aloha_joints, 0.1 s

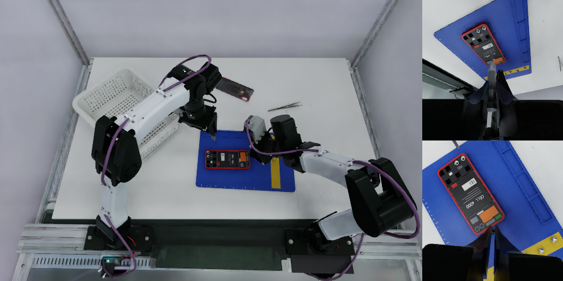R joints 26 84 36 2 -21 -19, 285 -111 52, 42 61 -67, 81 -59 -3, 8. L joints -37 114 107 -77 3 -103, 308 29 151, 4 -10 -99, 92 -39 8, 14. Camera -157 15 946, 48 1 -88, 2 -100 -1
[-0.640, 1.989, 1.871, -1.344, 0.051, -1.799, 0.15, 0.455, 1.461, 0.635, 0.034, -0.366, -0.325, 0.09]

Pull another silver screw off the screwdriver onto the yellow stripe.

[-0.691, 1.965, 1.789, -1.333, -0.066, -1.839, 0.00, 0.416, 1.359, 0.632, -0.192, -0.228, -0.345, 0.04]
